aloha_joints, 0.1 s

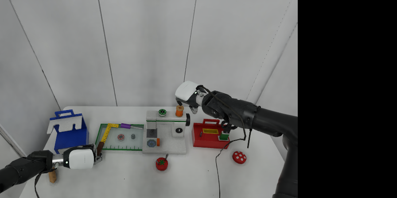R joints -93 -47 98 8 -10 11 19, 588 -159 244, 4 -3 -100, 71 70 0, 59, tips -62 112 176, -56 194 166, -41 122 106, -58 127 97, -85 124 93. L joints -50 61 -92 25 84 8 59, 471 268 58, 76 -14 -64, -18 -98 0, 46, tips -5 119 188, -5 185 181, 5 124 115, 24 130 113, 45 130 116. Camera 9 5 828, 74 1 -67, 0 -100 -1
[-0.879, 1.063, -1.611, 0.429, 1.458, 0.148, 1.034, 0.49, -0.005, 0.119, 0.188, -0.005, 0.185, 0.181, 0.005, 0.124, 0.115, 0.024, 0.130, 0.113, 0.045, 0.130, 0.116, -1.620, -0.826, 1.703, 0.134, -0.167, 0.197, 0.324, 0.62, -0.062, 0.112, 0.176, -0.056, 0.194, 0.166, -0.041, 0.122, 0.106, -0.058, 0.127, 0.097, -0.085, 0.124, 0.093]

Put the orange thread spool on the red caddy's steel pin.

[-0.879, 1.063, -1.611, 0.429, 1.458, 0.148, 1.034, 0.47, -0.005, 0.119, 0.188, -0.005, 0.186, 0.181, 0.005, 0.124, 0.115, 0.024, 0.130, 0.113, 0.045, 0.130, 0.116, -1.608, -0.787, 1.666, 0.186, -0.163, 0.194, 0.350, 0.60, -0.062, 0.112, 0.176, -0.056, 0.194, 0.166, -0.041, 0.122, 0.106, -0.058, 0.127, 0.097, -0.085, 0.124, 0.093]
